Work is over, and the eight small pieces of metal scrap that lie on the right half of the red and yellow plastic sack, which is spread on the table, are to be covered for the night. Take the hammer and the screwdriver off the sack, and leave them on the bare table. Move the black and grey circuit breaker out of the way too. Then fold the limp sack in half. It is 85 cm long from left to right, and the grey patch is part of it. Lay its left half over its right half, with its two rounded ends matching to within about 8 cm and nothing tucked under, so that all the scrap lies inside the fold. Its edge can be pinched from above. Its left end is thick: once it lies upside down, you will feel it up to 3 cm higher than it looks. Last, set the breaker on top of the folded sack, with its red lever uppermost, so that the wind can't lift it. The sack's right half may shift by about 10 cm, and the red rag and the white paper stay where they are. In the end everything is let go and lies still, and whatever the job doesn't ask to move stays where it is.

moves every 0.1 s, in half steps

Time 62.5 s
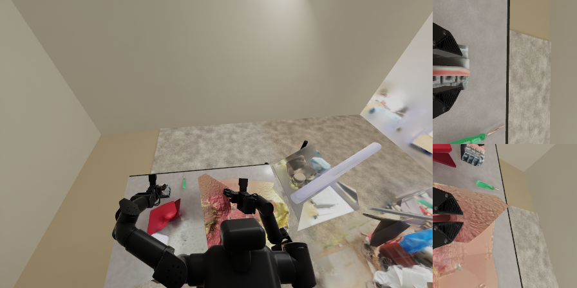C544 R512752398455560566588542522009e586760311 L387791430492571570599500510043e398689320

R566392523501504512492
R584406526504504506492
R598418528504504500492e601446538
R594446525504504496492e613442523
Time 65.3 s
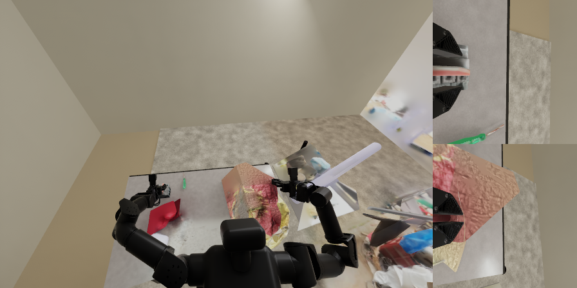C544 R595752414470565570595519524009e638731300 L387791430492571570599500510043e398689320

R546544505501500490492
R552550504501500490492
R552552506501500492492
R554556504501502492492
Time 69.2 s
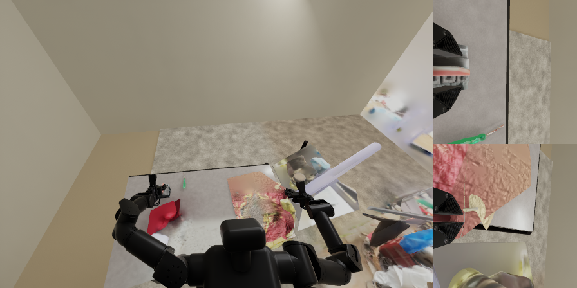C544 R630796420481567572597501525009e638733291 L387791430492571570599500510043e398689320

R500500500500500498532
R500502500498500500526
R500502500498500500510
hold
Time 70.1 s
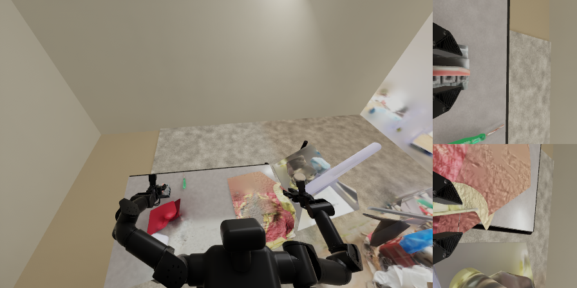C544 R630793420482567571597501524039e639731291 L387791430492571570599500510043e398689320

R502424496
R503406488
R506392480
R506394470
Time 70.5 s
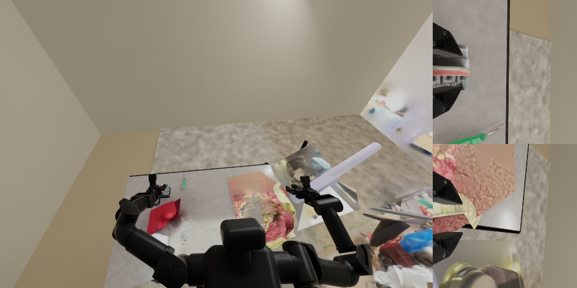C544 R630777417481567571597501524039e643725289 L387791430492571570599500510043e398689320

R506412472e508486479
R506432476e501498484
R499464488
R500488496
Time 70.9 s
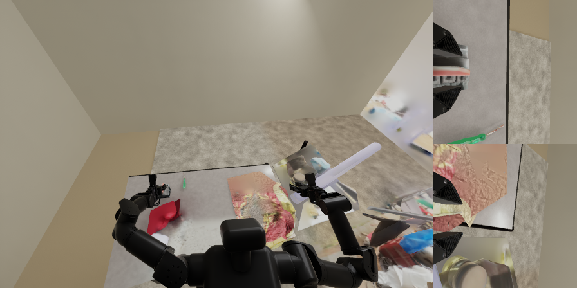C544 R631763413482567572597500524039e644723286 L387791430492571570599500510043e398689320

R498502498
hold
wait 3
L500518500e505510508
L500552502500502500500e516528527
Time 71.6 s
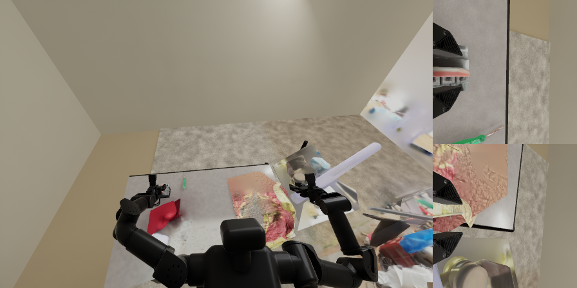C544 R631763413482567572597500524039e644723286 L386793431493570571599500510043e398690321

L504566498e520534532
L505544492e513520519
L504516496
hold
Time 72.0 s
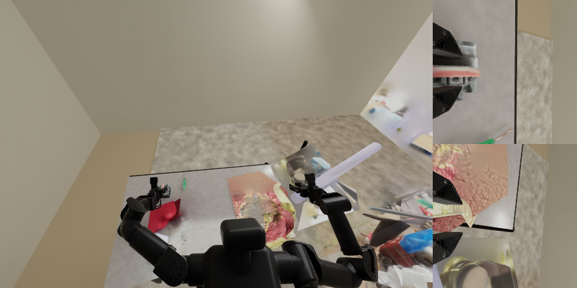C544 R631763413482567572597500524039e644723286 L387800430493571570600501510043e400694324

hold
hold
L502500500500502500460
L500500500500502500460
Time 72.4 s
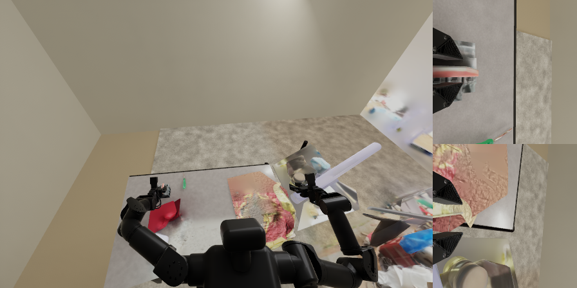C544 R631763413482567572597500524039e644723286 L387799431493570571600500509024e401694324

L502502498500500500467
L502506496498500500486
L502506496498500500486
L500506496498500500486
L500494496
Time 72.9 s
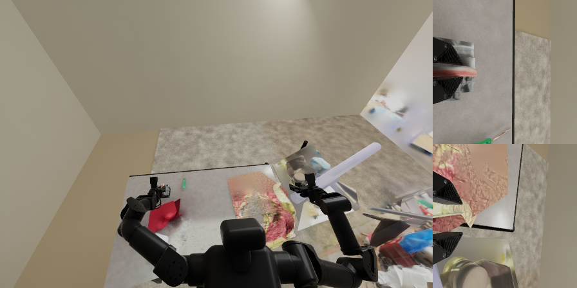C544 R631763413482567572597500524039e644723286 L387799431493570571600500509015e400693324

L502482496
L500470498
L498460506
L497452514
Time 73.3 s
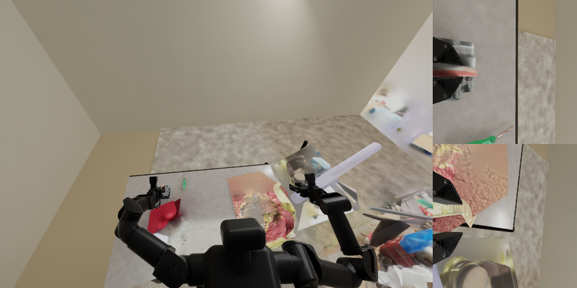C544 R631763413482567572597500524039e644723286 L387796429493573568600501509015e399690322

L499454516
L499466514
L499478512
L499486510
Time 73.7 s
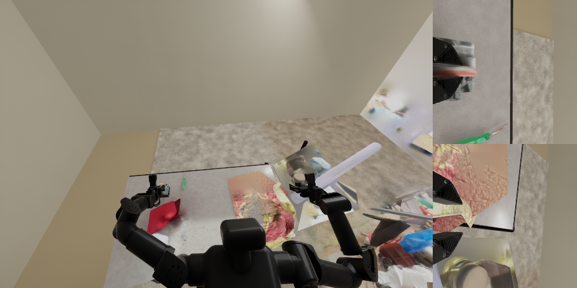C544 R631763413482567572597500524039e644723286 L387793429493572569600500509015e398689321

L499488510
L499486510
L499486510
L499488508
L500492506
L500496504
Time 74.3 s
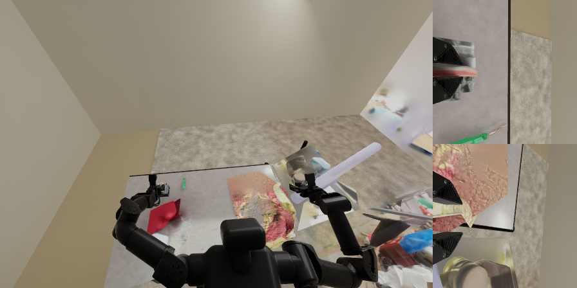C544 R631763413482567572597500524039e644723286 L387791430493571570600501509015e398688320

L500498504
hold
hold
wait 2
L521496510500504500490e504498506
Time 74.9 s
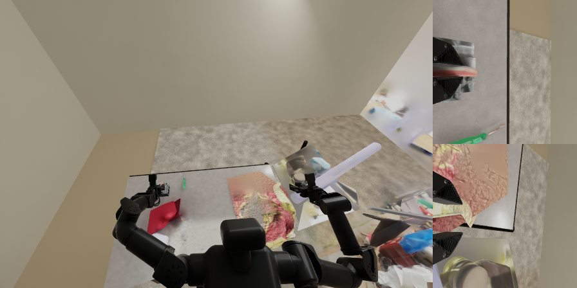C544 R631763413482567572597500524039e644723286 L387791431493571570600501509015e399688322

L579486538502512500490e518494525
L667474571506524500490e538490553
L760466586506536500490e562488577
L835462574506544498490e583490591
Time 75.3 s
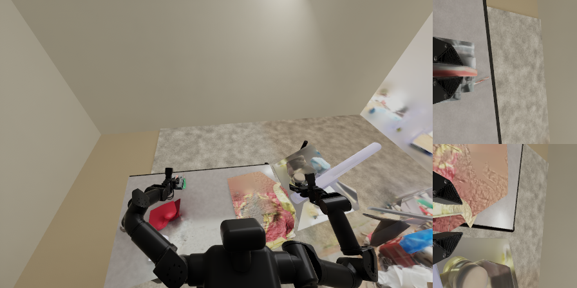C544 R631763413482567572597500524039e644723286 L424785445505568573600502492015e407687331

L724480535502530498490e556496556
L752484507502534496490e566500557
L823482476502540496490e595506569
L779480471501538492490e576504554
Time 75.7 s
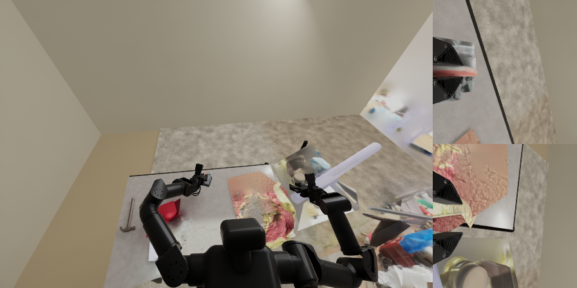C544 R631763413482567572597500524039e644723286 L482779446526566571594499467015e423686345

L773474439501536490490e581506546
L793478398501536492490e599514548
L752476405499536490490e578510534
L715472390499532490490e572510526
